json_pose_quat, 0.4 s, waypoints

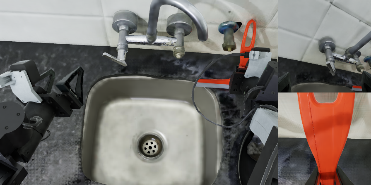R 436 -318 279, 82 4 -57, 3 -100 -2, 18. L 294 133 474, 95 -24 -22, -11 -87 48, 83. Camera 40 -47 1023, 38 3 -93, 7 -100 0
{"right": {"position": [0.436, -0.318, 0.279], "rotation": [0.017, -0.887, -0.007, -0.462], "gripper": 0.018}, "left": {"position": [0.294, 0.133, 0.474], "rotation": [0.234, 0.773, 0.104, 0.580], "gripper": 0.083}}

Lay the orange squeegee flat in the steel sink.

{"right": {"position": [0.434, -0.322, 0.308], "rotation": [0.008, -0.882, -0.004, -0.471], "gripper": 0.000}}
